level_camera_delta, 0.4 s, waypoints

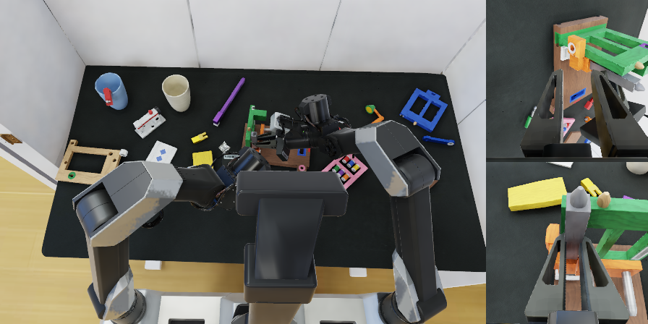R 34 851 420, -90 43 12, 12 -3 99, 14. L -29 825 337, 4 77 63, 5 -64 77, 27. Camera 968, -1 92 39, 100 1 0

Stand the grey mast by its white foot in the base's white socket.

R504521499497502499486 L500500500500500500501
